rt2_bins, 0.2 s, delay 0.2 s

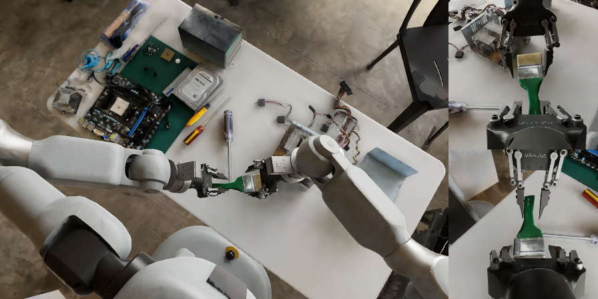R 324 89 89, -33 37 -87, 75 66 0, 66. L 282 140 96, 38 -48 -79, -78 -62 0, 31. Camera 139 45 1148, 21 15 -97, 58 -81 0

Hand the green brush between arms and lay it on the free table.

0 129 128 128 128 128 127 255 128 128 128 128 128 128 255
